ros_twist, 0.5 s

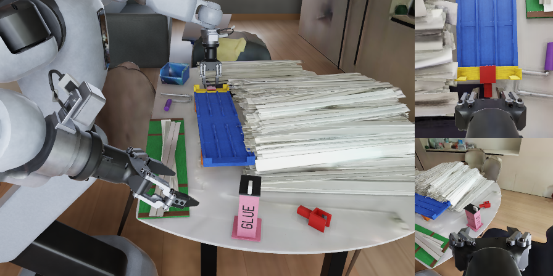R 299 -432 236, 73 35 -59, 42 -91 -2, 90. L 419 513 44, 0 -12 -99, -100 -1 1, 42. Camera 300 -928 604, 7 87 -48, 100 -7 1

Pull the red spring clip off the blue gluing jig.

right_twist: {linear: {x: 0.000, y: 0.000, z: 0.000}, angular: {x: 0.00, y: 0.00, z: 0.00}}
right_gripper: {position: 0.090}
left_twist: {linear: {x: 0.001, y: 0.000, z: 0.000}, angular: {x: 0.01, y: -0.02, z: 0.00}}
left_gripper: {position: 0.006}
